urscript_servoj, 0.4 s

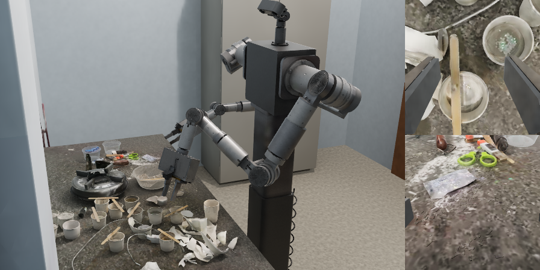R joints 60 -73 -78 -118 29 25 -7, 359 -413 73, 91 2 -42, 0 -100 -3, 80. L joints -117 -98 137 -99 10 115 -66, 550 238 114, 38 17 -91, 40 -92 -1, 41. Camera 945 1676 887, -32 -88 -34, -94 34 0
servoj([1.0508, -1.2718, -1.3542, -2.0579, 0.4988, 0.4411, -0.1160]) # right
rq_move(0) # right
servoj([-2.0430, -1.7088, 2.3998, -1.7303, 0.1706, 2.0105, -1.1571]) # left
rq_move(124) # left

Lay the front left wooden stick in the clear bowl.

servoj([-2.0441, -1.6627, 2.3663, -1.7052, 0.1469, 1.9632, -1.1677]) # left
rq_move(128) # left
